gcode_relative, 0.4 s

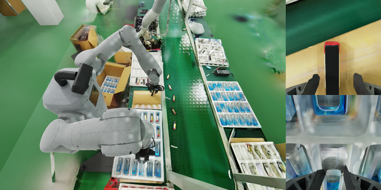R 294 -282 94, -5 -56 -83, 100 -10 0, 23. L 393 280 28, 0 0 -100, 93 -37 0, 40. Camera 307 -283 917, -1 52 -86, 100 0 -1

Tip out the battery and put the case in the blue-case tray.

T1 G91 G1 X0.3 Y-0.8 Z-5.6 A-0.1 B-0.1 C-0.2 S35.3
T2 G91 G1 X0.5 Y0.8 Z-3.8 A0.1 B0.1 C0.0 S5.4
